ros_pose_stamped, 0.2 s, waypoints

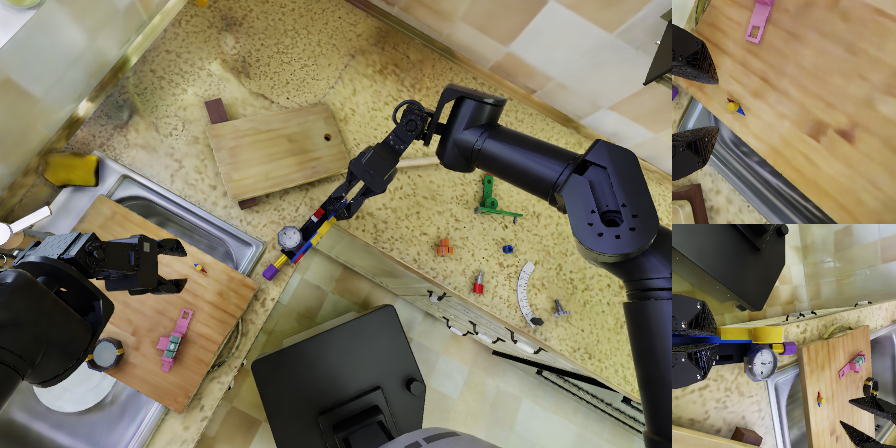R 478 -67 94, -31 64 -71, 88 48 4, 6. L 480 251 90, -7 -26 -96, 96 -26 1, 42. Camera 363 79 799, 13 -20 -97, -36 -92 14
right_pose: {position: {x: 0.4782, y: -0.0673, z: 0.0944}, orientation: {x: -0.465, y: -0.798, z: -0.213, w: 0.318}}
right_gripper: {position: 0.0060}
left_pose: {position: {x: 0.4795, y: 0.2511, z: 0.0898}, orientation: {x: 0.788, y: 0.600, z: -0.107, w: 0.085}}
left_gripper: {position: 0.0417}

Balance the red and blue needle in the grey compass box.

right_pose: {position: {x: 0.4731, y: -0.0672, z: 0.0855}, orientation: {x: -0.462, y: -0.801, z: -0.205, w: 0.322}}
right_gripper: {position: 0.0000}
left_pose: {position: {x: 0.4796, y: 0.2508, z: 0.0899}, orientation: {x: 0.788, y: 0.600, z: -0.107, w: 0.085}}
left_gripper: {position: 0.0416}
